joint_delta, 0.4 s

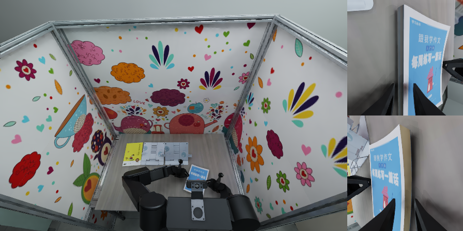R joints 18 18 10 -117 -64 -29 49, 281 -147 32, 50 55 -67, -24 -66 -71, 28. L joints 42 -35 -85 94 108 13 -29, 338 17 26, 1 -74 -67, -24 -65 72, 26. Camera -127 73 1254, 68 4 -73, 3 -100 -3

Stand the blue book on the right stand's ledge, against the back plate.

R494485514510507497496501 L499506499498499503504499
